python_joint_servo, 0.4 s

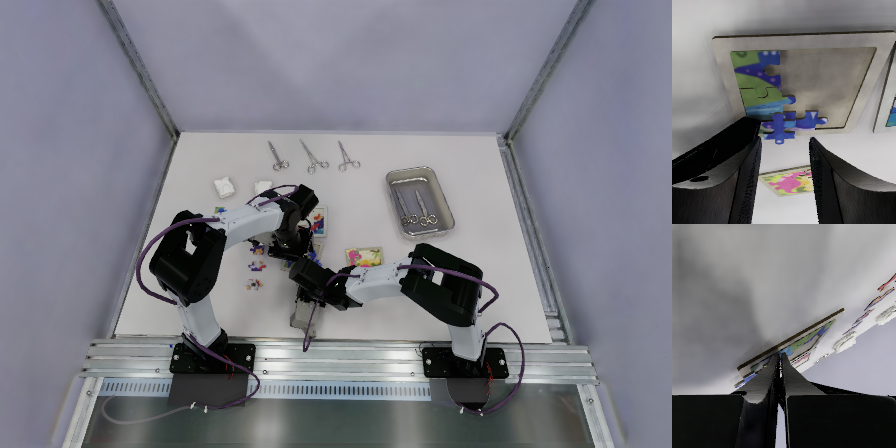R joints 68 111 58 0 11 -106, 229 94 14, 39 47 -79, 4 85 52, 0. L joints -34 103 67 -51 -1 -112, 265 92 35, 5 -2 -100, 98 -20 5, 36. Camera -176 0 942, 52 1 -86, 2 -100 0
right.servo_j([1.183, 1.939, 1.004, -0.001, 0.192, -1.854])
right.gripper.move(0.000)
left.servo_j([-0.596, 1.795, 1.168, -0.889, -0.011, -1.958])
left.gripper.move(0.036)

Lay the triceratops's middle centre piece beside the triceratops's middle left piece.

right.servo_j([1.184, 1.942, 1.007, -0.024, 0.185, -1.852])
left.servo_j([-0.597, 1.798, 1.181, -0.926, -0.057, -1.957])
left.gripper.move(0.014)
